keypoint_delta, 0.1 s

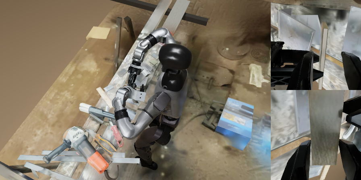R -27 1035 743, -28 72 -64, -29 -70 -65, 32. L -8 1024 702, 32 70 64, -26 71 -66, 33. Camera 1101, 0 83 56, 100 0 0

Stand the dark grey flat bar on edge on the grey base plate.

R500500500491478480509522521 L503504507499499502498506496
